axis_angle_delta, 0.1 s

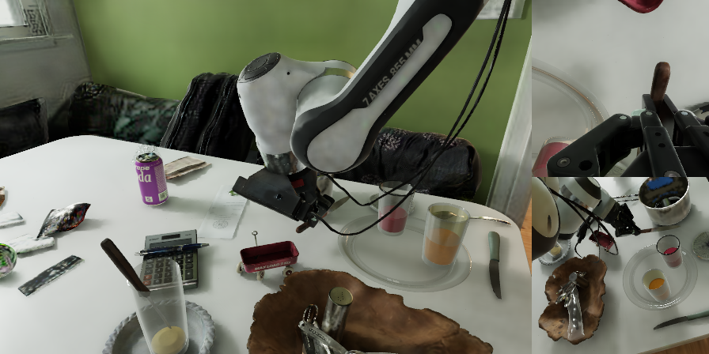R 644 120 45, 5 -38 -92, 99 12 1, 12. Camera 229 557 428, 71 -56 -43, -63 -78 -3

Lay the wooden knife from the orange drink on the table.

position: 0.0 -0.4 -1.6; rotation: -0.70 0.09 -0.71 2.1; gripper: 0.0
